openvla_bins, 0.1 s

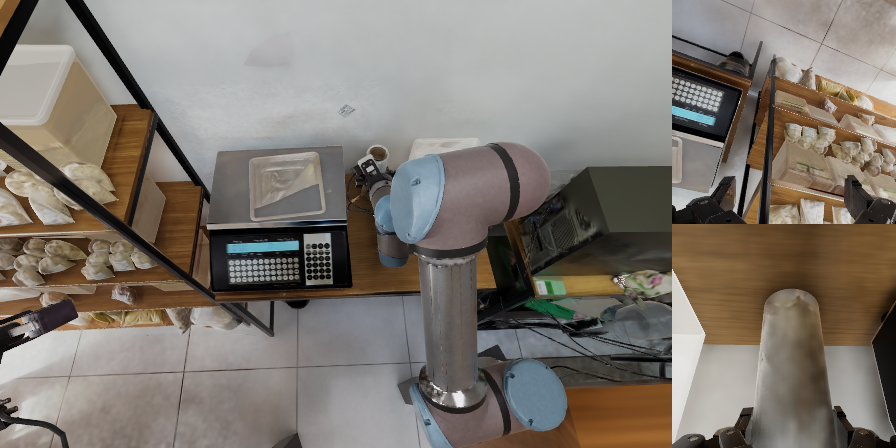R 120 -164 1065, -4 -48 88, -100 4 -2, 65. L -410 130 471, -20 -2 98, -92 34 -18, 87. Camera 1018, 0 -43 -90

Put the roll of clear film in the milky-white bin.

128 126 122 128 128 128 71 128 128 128 128 128 128 255
